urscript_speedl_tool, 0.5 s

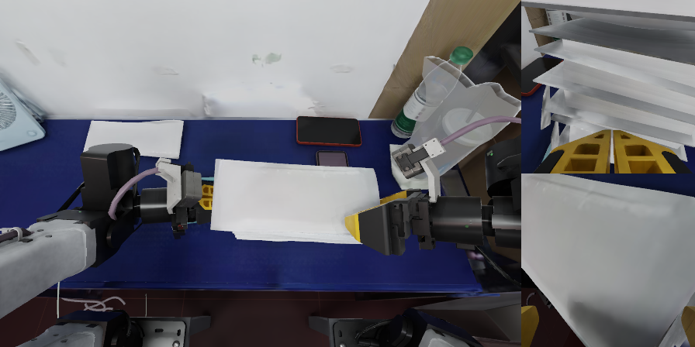R 160 373 123, -75 60 26, 65 63 43, 94. L -59 423 164, 97 20 15, 15 0 -99, 0. Camera 539, 0 89 46, 100 0 0

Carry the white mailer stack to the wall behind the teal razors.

speedl(in_tool([0.083, -0.005, 0.076, 0.16, -0.06, -0.01]), a=5) # right
rq_move(0) # right
speedl(in_tool([-0.010, -0.110, -0.052, 0.17, 0.00, -0.05]), a=5) # left
rq_move(255) # left
